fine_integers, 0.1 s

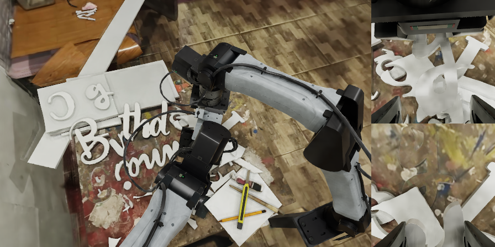R 417 -95 103, 17 -12 -98, -53 -85 1, 50. L 324 -37 142, 62 -41 -67, -56 -83 -1, 62. Camera 131 88 695, 39 -15 -91, -35 -94 0
41669,-9465,10296,29362,-8455,2996,4953,32354,-3747,14174,25586,-7855,11498,6183

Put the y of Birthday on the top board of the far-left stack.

41678,-9458,10314,29364,-8469,3010,4470,33243,-4467,12087,25727,-7624,11432,7635
